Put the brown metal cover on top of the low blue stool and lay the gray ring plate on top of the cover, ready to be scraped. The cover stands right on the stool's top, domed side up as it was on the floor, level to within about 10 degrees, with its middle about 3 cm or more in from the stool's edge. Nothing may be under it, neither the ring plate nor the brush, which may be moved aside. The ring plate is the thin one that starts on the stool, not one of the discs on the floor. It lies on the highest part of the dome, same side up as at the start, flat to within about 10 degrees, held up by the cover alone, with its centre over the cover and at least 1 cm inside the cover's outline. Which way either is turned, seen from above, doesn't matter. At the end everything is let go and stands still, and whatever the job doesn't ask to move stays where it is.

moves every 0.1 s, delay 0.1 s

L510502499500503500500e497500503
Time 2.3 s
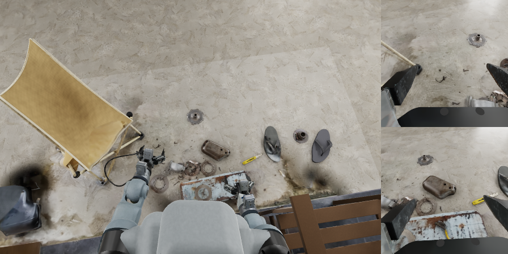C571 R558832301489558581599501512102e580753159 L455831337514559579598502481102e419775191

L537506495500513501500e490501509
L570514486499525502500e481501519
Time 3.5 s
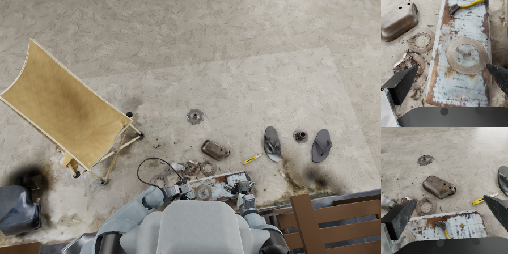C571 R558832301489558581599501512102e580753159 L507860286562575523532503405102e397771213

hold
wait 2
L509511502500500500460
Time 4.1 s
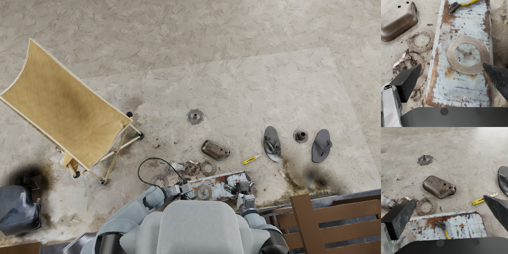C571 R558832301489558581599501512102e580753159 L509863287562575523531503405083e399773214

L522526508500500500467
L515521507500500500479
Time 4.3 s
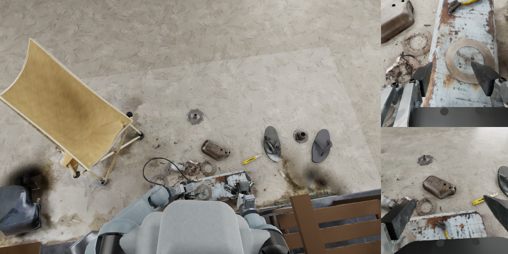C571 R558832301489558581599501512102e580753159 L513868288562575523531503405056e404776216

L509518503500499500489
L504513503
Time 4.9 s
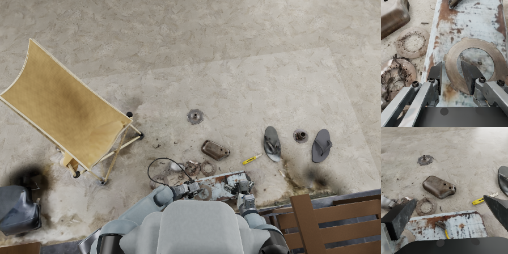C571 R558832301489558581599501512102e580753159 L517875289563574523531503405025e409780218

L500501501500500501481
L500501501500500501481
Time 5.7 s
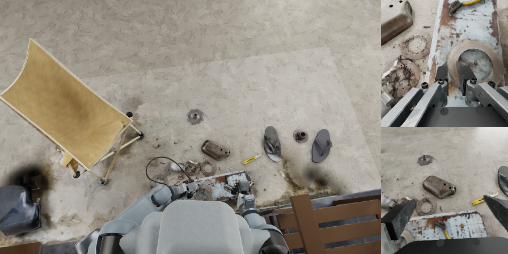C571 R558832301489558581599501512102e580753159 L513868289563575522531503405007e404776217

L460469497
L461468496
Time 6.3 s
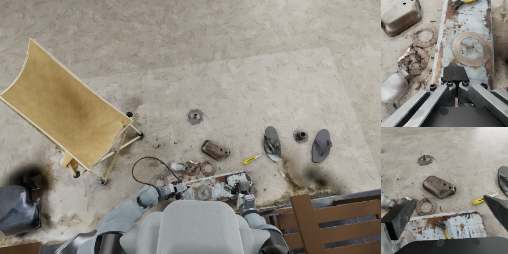C571 R558832301489558581599501512102e580753159 L500860287562575523532502405000e393768213

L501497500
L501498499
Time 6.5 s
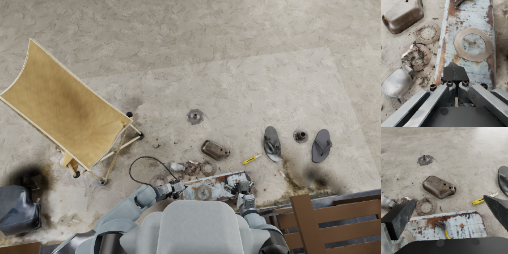C571 R558832301489558581599501512102e580753159 L498859288562575523532503405000e392766213

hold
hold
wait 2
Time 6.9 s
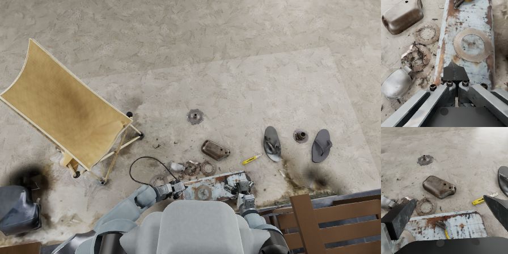C571 R558832301489558581599501512102e580753159 L498859287562575523532503405000e392766213

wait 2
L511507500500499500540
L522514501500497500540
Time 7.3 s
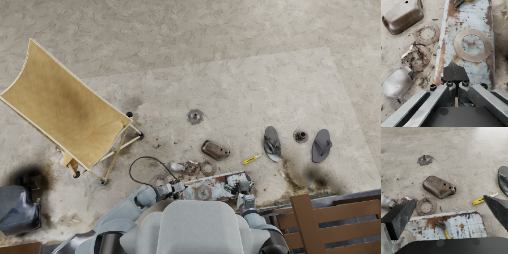C571 R558832301489558581599501512102e580753159 L499859288562575524532503405007e394768213

L531519500499497499533
L529519499499497500513
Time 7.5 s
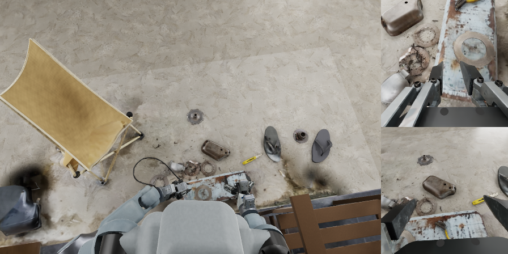C571 R558832301489558581599501512102e580753159 L504862288562575525534503406032e397770213

L517513500
L515511499
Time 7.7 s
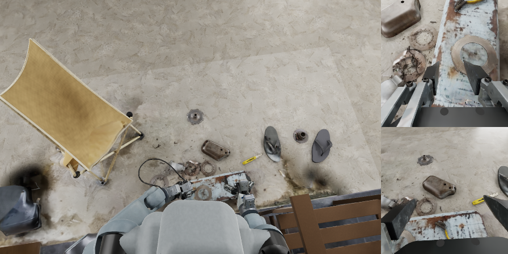C571 R558832301489558581599501512102e580753159 L509865288561575525536502407039e401773213

L514512501500498500500
L517511500
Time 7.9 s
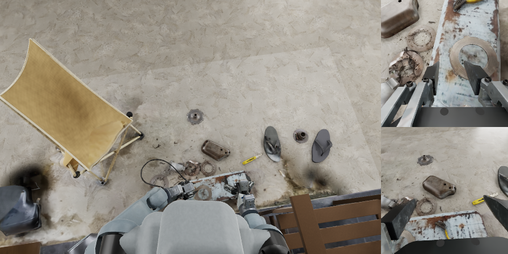C571 R558832301489558581599501512102e580753159 L511867288561575526537502407039e403775213

L514509498
L509508501
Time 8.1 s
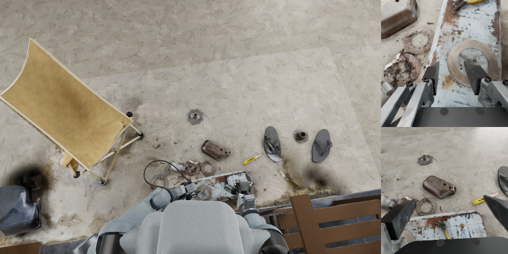C571 R558832301489558581599501512102e580753159 L514869288561575526538502407039e406777213

L506508502
L505508502
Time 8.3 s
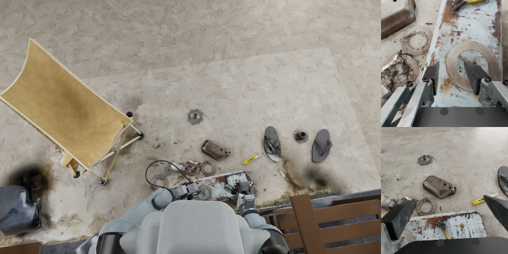C571 R558832301489558581599501512102e580753159 L515870288561575526538502407039e408778213

L505507501
L504506501
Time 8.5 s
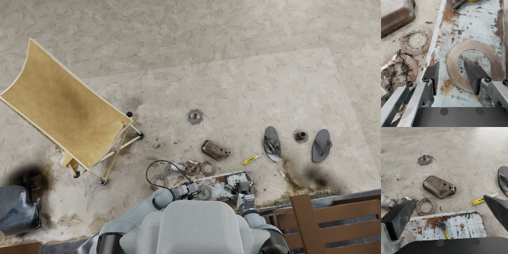C571 R558832301489558581599501512102e580753159 L516872288561575526538502407039e408778214

L503507501
L503507500
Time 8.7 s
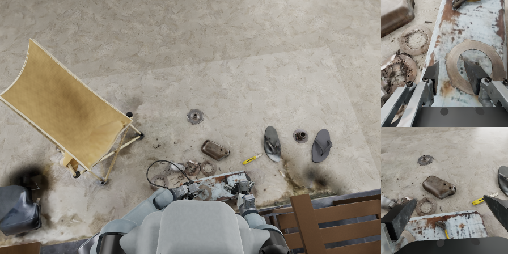C571 R558832301489558581599501512102e580753159 L516873288561575526538502407039e409779214

L503504500501500500461
L502501500501500500461
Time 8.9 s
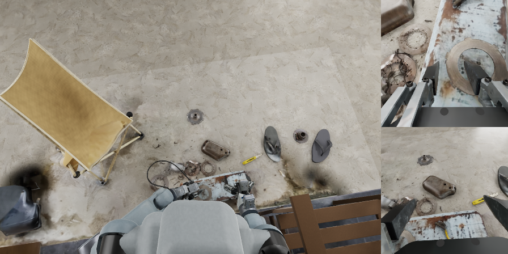C571 R558832301489558581599501512102e580753159 L516874289561575527538502407034e410779214

L502500500500500500472
L502501499500500500492
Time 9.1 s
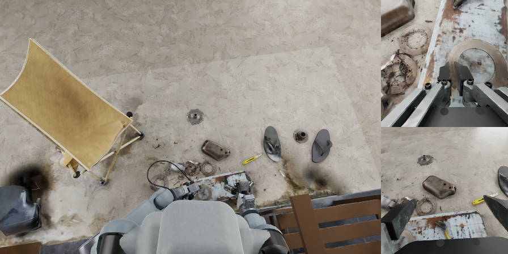C571 R558832301489558581599501512102e580753159 L516874289561575527538503407004e410779214

L502501499
hold
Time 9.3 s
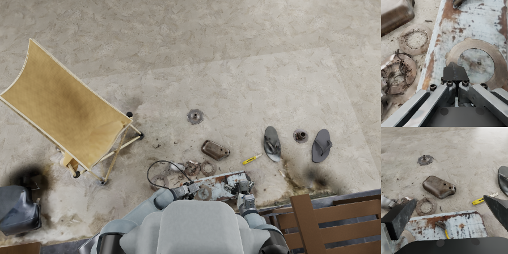C571 R558832301489558581599501512102e580753159 L516874289561575527538503407000e410779214

hold
hold
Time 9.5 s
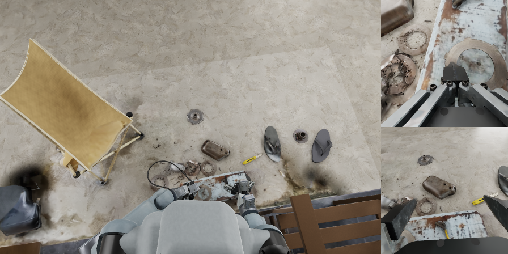C571 R558832301489558581599501512102e580753159 L517874288561575527538503407000e410779214

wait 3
L500500500500500500540
L500500500500500500540
L500500500500500500533
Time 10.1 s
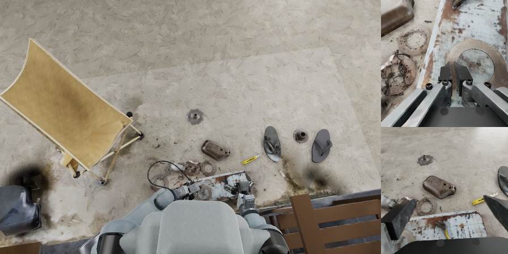C571 R558832301489558581599501512102e580753159 L517874289561575527538503407017e410779214

L499500499499500500513
hold
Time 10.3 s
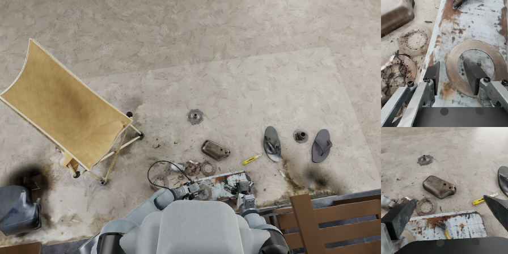C571 R558832301489558581599501512102e580753159 L517874289561575527538503407039e410779214

hold
hold
